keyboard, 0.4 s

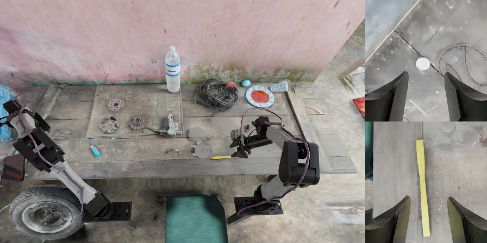R 259 909 417, -80 60 -1, -1 -1 100, 47. L -713 914 511, -35 88 32, 69 1 72, 47. Camera 977, 1 84 54, 100 -1 0

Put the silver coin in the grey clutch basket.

R> x1
